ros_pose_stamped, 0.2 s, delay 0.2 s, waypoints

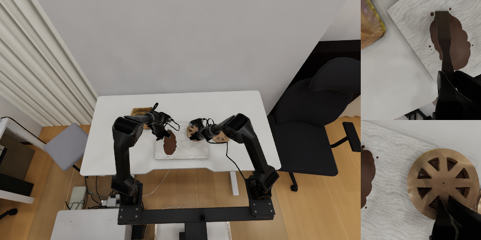R 344 -58 64, 38 13 -91, 31 -95 0, 14. L 316 175 127, -2 1 -100, -54 -84 0, 19. Camera -189 45 1166, 51 1 -86, -3 -100 -3
right_pose: {position: {x: 0.3442, y: -0.0578, z: 0.0644}, orientation: {x: -0.966, y: -0.154, z: -0.204, w: 0.034}}
right_gripper: {position: 0.0140}
left_pose: {position: {x: 0.3165, y: 0.1754, z: 0.1270}, orientation: {x: -0.959, y: 0.284, z: 0.009, w: 0.002}}
left_gripper: {position: 0.0195}

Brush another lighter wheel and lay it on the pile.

right_pose: {position: {x: 0.3453, y: -0.0582, z: 0.0641}, orientation: {x: -0.965, y: -0.156, z: -0.207, w: 0.031}}
right_gripper: {position: 0.0267}
left_pose: {position: {x: 0.3162, y: 0.1760, z: 0.1267}, orientation: {x: -0.959, y: 0.284, z: 0.010, w: 0.002}}
left_gripper: {position: 0.0000}
